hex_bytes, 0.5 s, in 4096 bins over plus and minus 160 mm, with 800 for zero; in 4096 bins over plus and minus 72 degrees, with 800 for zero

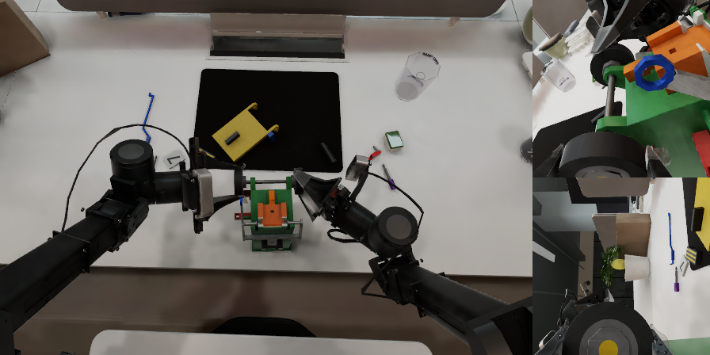R 63 600 216, -80 2 61, 1 100 -2, 50. L -53 599 217, 96 23 16, 2 50 -86, 49. Camera 756, 0 94 35, 100 0 0

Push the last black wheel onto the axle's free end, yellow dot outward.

80C80081780080C801E688107F9857800800800EA0
